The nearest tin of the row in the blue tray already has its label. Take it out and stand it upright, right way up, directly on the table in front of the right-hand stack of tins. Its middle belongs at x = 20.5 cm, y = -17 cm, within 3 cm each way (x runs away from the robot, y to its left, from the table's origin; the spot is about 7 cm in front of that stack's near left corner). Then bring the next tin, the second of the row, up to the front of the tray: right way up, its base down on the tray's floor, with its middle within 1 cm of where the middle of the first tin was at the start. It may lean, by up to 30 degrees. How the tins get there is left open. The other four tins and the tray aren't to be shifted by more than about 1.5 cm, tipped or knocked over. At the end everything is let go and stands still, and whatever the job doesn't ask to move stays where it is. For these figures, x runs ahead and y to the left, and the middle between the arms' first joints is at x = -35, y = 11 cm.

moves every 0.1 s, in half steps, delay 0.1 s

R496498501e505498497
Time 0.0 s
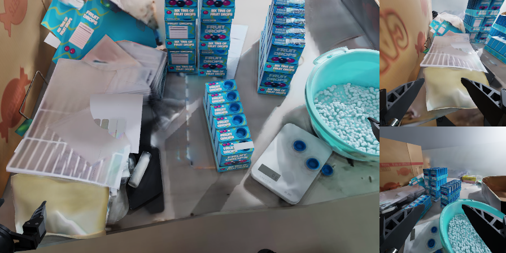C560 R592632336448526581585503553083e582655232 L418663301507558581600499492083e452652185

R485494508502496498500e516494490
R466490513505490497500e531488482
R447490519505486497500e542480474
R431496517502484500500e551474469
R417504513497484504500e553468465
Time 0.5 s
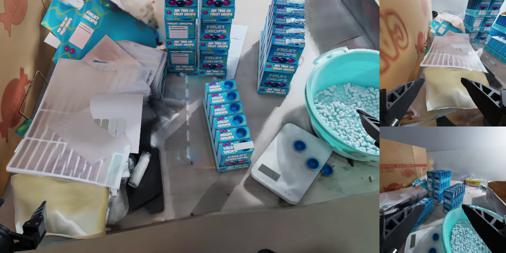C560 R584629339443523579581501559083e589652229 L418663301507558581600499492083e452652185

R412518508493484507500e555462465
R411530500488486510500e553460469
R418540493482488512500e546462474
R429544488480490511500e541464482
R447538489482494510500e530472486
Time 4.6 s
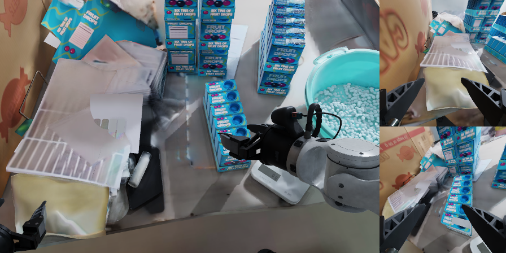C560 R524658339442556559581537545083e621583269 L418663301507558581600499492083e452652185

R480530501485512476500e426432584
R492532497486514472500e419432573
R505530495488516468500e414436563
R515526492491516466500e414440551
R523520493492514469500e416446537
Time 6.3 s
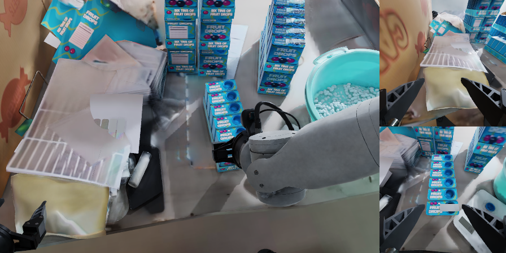C560 R528669337491582557599500516083e584556295 L418663301507558581600499492083e452652185

R500518502
R500518500
R500514500
R500514500
R500512502
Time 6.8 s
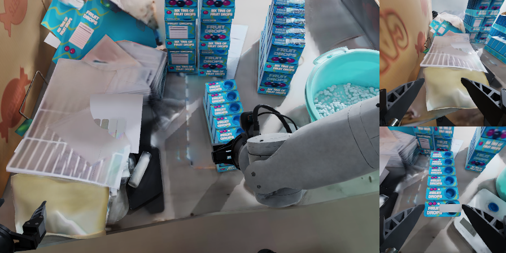C560 R528673337491582557599500516083e583559296 L418663301507558581600499492083e452652185

R500514500
R498512500
R500512500
R500512500
R500512500
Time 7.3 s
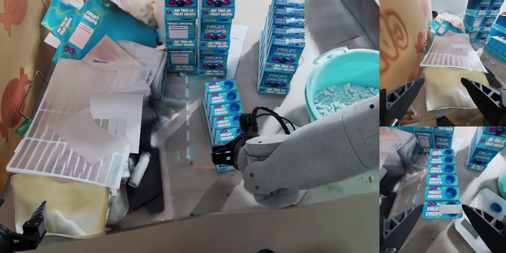C560 R528675338491582557599500516083e582560298 L418663301507558581600499492083e452652185

R498514500
R498512500
R498512500
R498512500
R500512500
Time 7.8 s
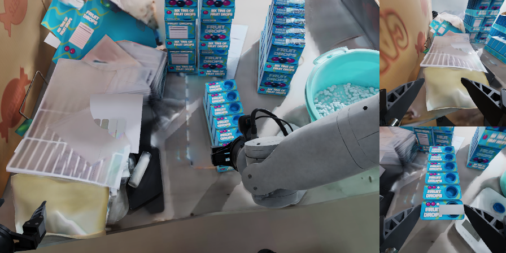C560 R528678338491582557599500516083e581562299 L418663301507558581600499492083e452652185

R500508500
R500506500500500500475
R498504498500500500475
R498504498500500500482
R500504498498500500482
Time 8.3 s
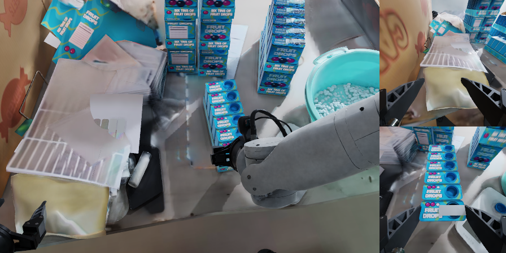C560 R528679339491582557599500516077e580563299 L418663301507558581600499492083e452652185

R500504498498498500482
hold
R501502496
R501502496
R500502498
R501502496
R501504496
R500504498
R500502498
R501502496
R501502496
R501504496
R501504496
R500502498
R500490498
R501480496
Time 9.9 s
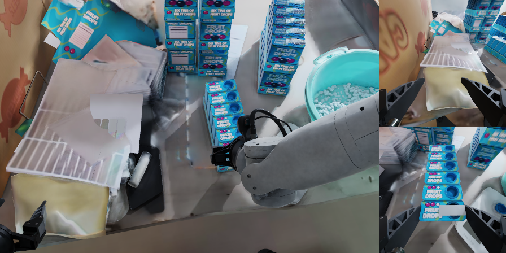C560 R528678339491582557599500516077e581562299 L418663301507558581600499492083e452652185

R498470498
R498470498
R498470498
R498470498
R498472498
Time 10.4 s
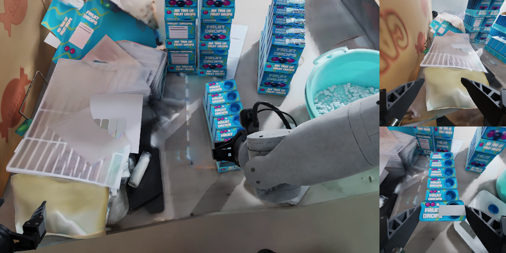C560 R528672339491582556599500516077e583558296 L418663301507558581600499492083e452652185

R499474492
R500474486
R501476482
R499486490
R499496496
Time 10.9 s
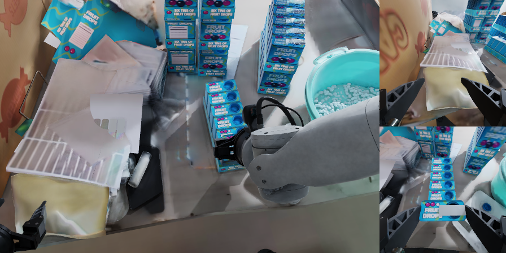C560 R528666336491582557599500516077e586554293 L418663301507558581600499492083e452652185

hold
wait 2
R516496502e511496491
R557490512502502498490e540488471
R597484516e568484447
R611488503e582488431
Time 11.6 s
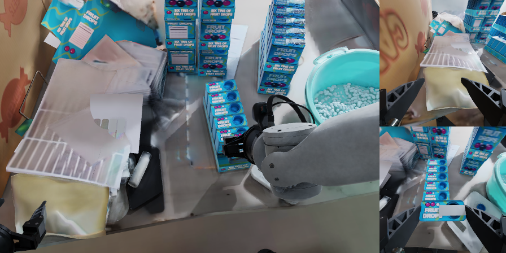C560 R535664338491582557599499517077e591553289 L418663301507558581600499492083e452652185

R592494491500500502490e576496432
R557500486e551502453
R523500491e521502479
R503500496
hold
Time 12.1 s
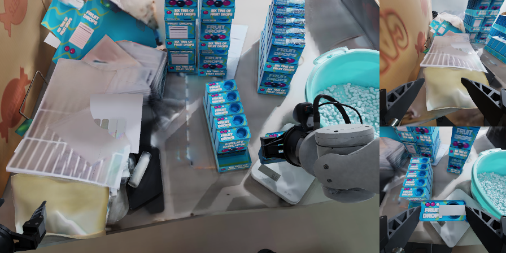C560 R551663336491582557599500516077e604552277 L418663301507558581600499492083e452652185

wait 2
R503502510498502500490e497500504
R513508538498506498490e485504518
R524516576501510494490e471510536
R524522602501514492490e458518553
R514526615501516494490e449528561
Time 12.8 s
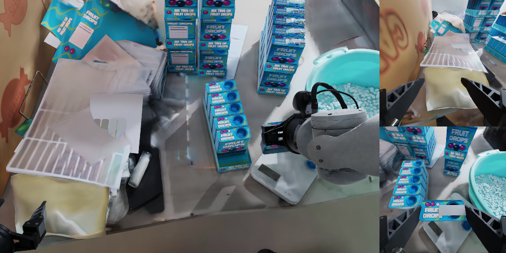C560 R554665346496582557599497511077e600553282 L418663301507558581600499492083e452652185

R499528619502516498490e445538563
R485530609502516502490e445544559
R475530591501514506490e451546550
R472526569501510506490e460542537
R482520542499506504490e477528523
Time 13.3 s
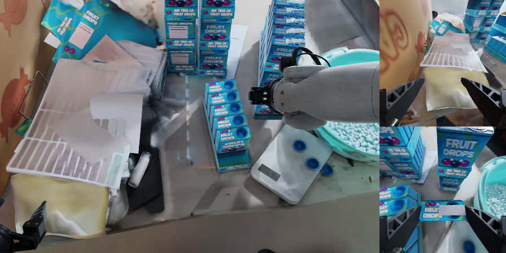C560 R551672372502582558600498498077e588562295 L418663301507558581600499492083e452652185

R492510517e488514510
R499502506
hold
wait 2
R498506500
R500510500
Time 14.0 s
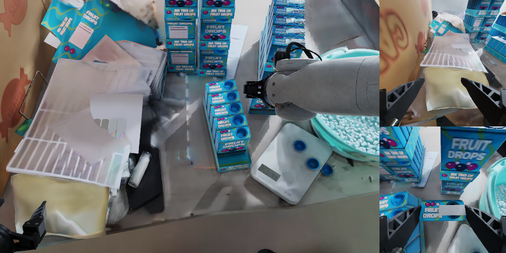C560 R550674375502582557600500496077e585565298 L418663301507558581600499492083e452652185

R500510500
R502508502
R500510502
R500510502
R500508502
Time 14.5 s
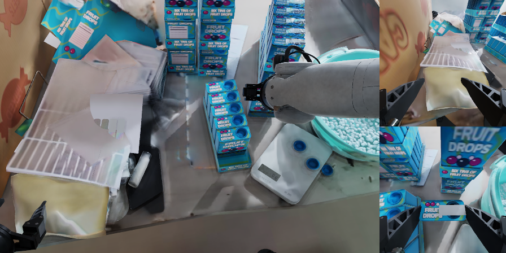C560 R549676375502582557600500496077e585566299 L418663301507558581600499492083e452652185

R500508502
R500508502
R500510500
R500508502
R500508502
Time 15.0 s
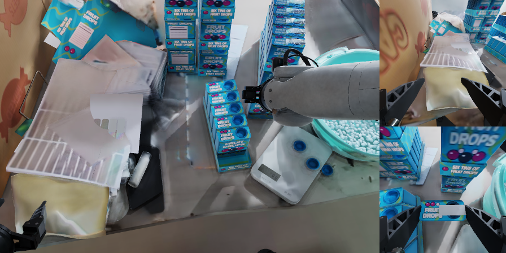C560 R549678375502582557600500496077e584568300 L418663301507558581600499492083e452652185

R500504502
hold
hold
hold
R502500500500500500514
R502500500500500500506
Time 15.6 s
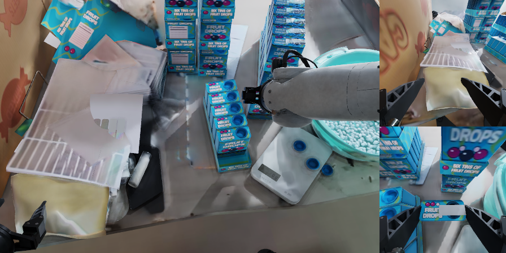C560 R549679375502582557600500496077e584568300 L418663301507558581600499492083e452652185

R500500500500500500505
hold
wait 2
R501488496
R501478492
R501470490
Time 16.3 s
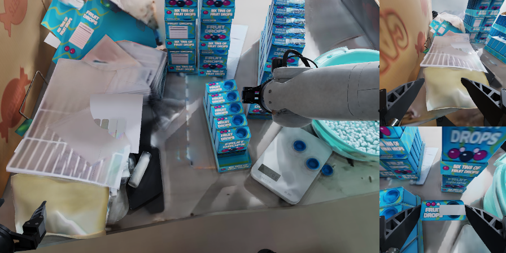C560 R549678375502582557600500496081e584567299 L418663301507558581600499492083e452652185

R501470490
R501470490
R502472488
R502472488
R501480492
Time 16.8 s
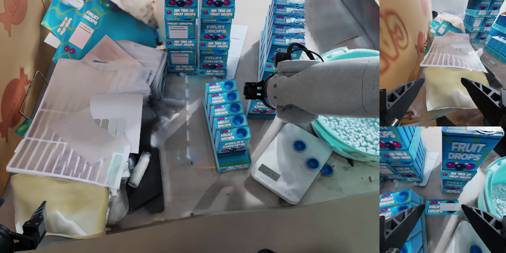C560 R549671373502582557600500496081e587563297 L418663301507558581600499492083e452652185

R501490496
R503500496
R503500496
R504500499
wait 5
R484500486500498500500e498498500
R445504448500488500500e490492501
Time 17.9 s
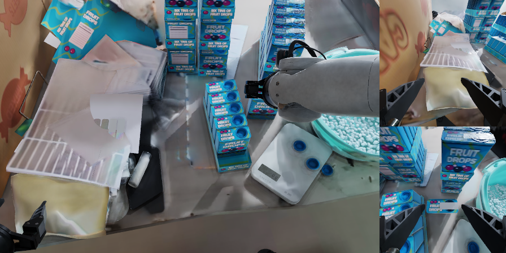C560 R549669372502582557600500496081e588561296 L418663301507558581600499492083e452652185

R402504405500478500500e482484501
R388502375500472500500e478482501
R402500375500472502500e480482501
R438500409498480502500e486488500
R473498460498492500500e494494499
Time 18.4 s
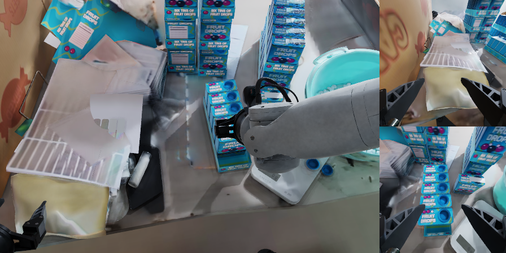C560 R529670348492582557599500514081e584558296 L418663301507558581600499492083e452652185

R491496493
R496498501
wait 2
R500506500
R500512502502498500500
R500516502
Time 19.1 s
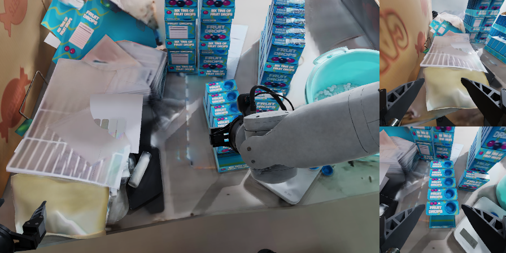C560 R527670345491582557599500516081e583558296 L418663301507558581600499492083e452652185

R502518502
R500516502
R500512502
R500512502
R500512502
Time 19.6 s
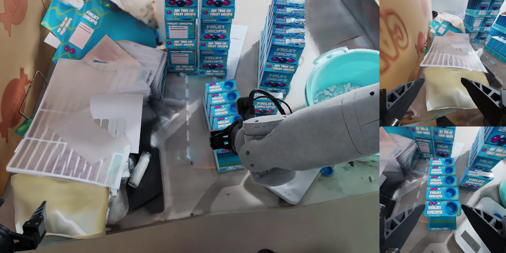C560 R527673346490582557599500517081e582560297 L418663301507558581600499492083e452652185

R500512502
R500512502
R500512502
R500512500
R500510502
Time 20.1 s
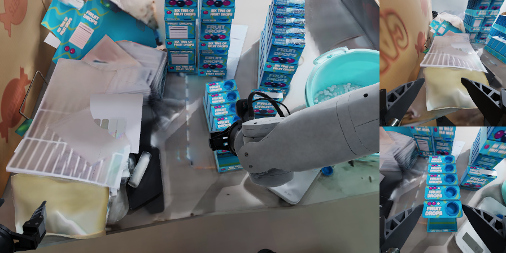C560 R527675346490582557599500517081e581561298 L418663301507558581600499492083e452652185

R500510502
R500510502
R498512502
R498512502
R498512502
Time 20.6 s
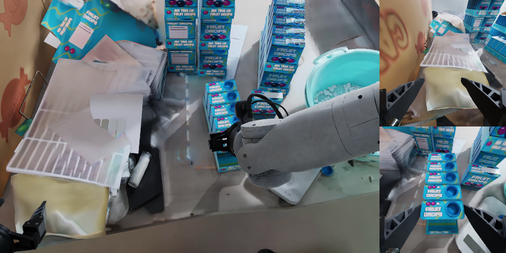C560 R527678347491582557599500517081e580563299 L418663301507558581600499492083e452652185

R500508502
R500504500500500500476
R500502500500500500476
R500502500500500500482
R500502500500500500482
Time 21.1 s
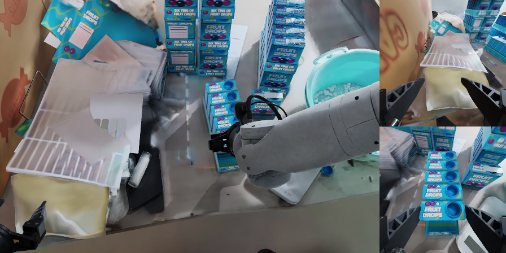C560 R527679347491582557599500517077e580564300 L418663301507558581600499492083e452652185

R500502500500500500482
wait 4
R501496494
R501490490
R502492484
R502494486
R502496486
R502496488
R501496490
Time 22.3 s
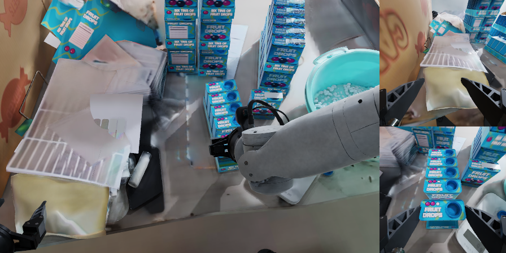C560 R527678343491582556599500517077e580563299 L418663301507558581600499492083e452652185

R501496490
R501496492
R501496492
R501496492
R501496490
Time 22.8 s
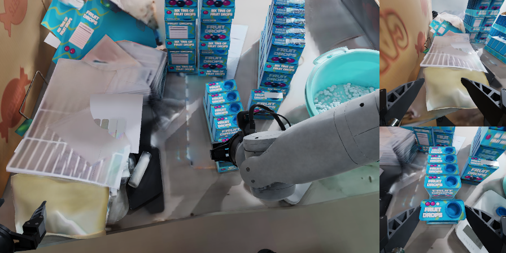C560 R527679341491582556599500517077e581563299 L418663301507558581600499492083e452652185

R501496490
R501496492
R501496492
R501496494
R501498496
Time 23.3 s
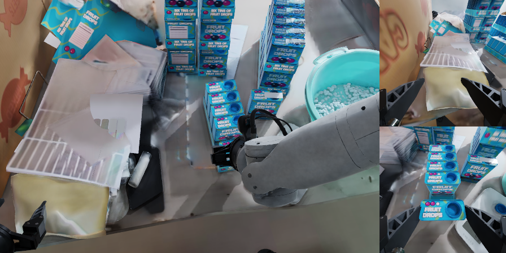C560 R528679339491582556599500517077e581563299 L418663301507558581600499492083e452652185

R500502498
hold
hold
hold
hold
R500500498500500500514
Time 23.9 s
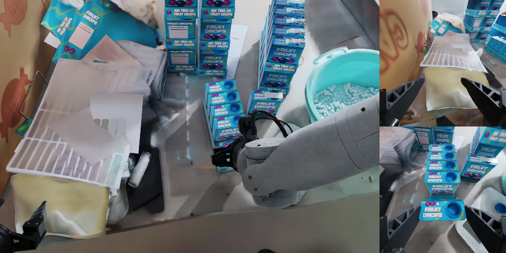C560 R528679339490582557599500517077e581563299 L418663301507558581600499492083e452652185

R500500498500500500506
R500500498500500500505
hold
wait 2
R501488496
R501476492
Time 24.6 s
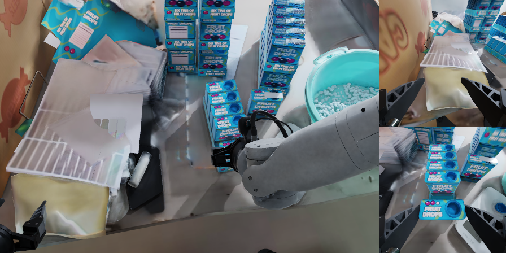C560 R528679338490582557599500517081e581562299 L418663301507558581600499492083e452652185

R501468492
R501468492
R501468494
R501468494
R501468492
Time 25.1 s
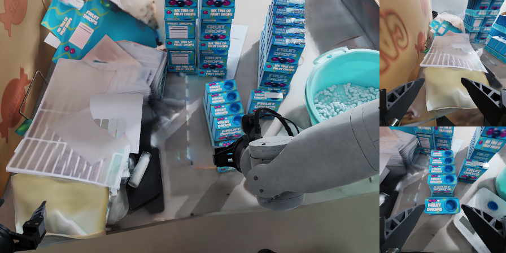C560 R528673336491582557599500517081e584558296 L418663301507558581600499492083e452652185

R501478494
R499478494
R501476490
R500470488
R500470486
